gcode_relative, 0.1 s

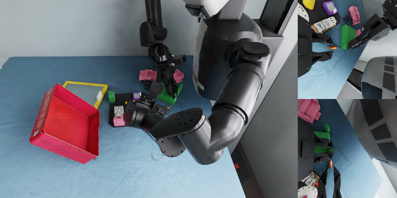R 168 -34 59, -38 26 -89, 57 82 0, 14. L 225 41 33, -48 -63 -61, -80 60 0, 24. Camera 315 703 724, -1 -73 -68, -100 1 0

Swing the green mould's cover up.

T1 G91 G1 X0.0 Y0.0 Z0.0 A0.0 B0.0 C0.0 S0.0
T2 G91 G1 X1.4 Y2.2 Z4.1 A0.0 B0.0 C0.0 S24.0
